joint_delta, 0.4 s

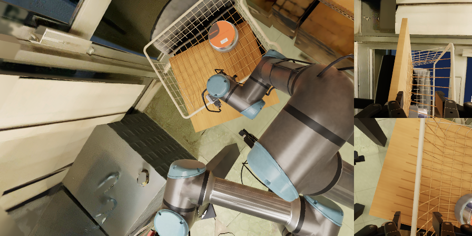R joints 126 -40 108 -158 -92 108, 392 83 291, 3 -2 -100, 95 31 3, 52. L joints -33 10 95 -110 -62 -91, 171 143 70, 87 48 -8, 4 9 100, 53. Camera 288 -75 1442, 4 37 -93, -31 -88 -36

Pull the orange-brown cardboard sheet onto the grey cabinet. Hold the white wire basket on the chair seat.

R516567439503516558501 L564590342620564512499
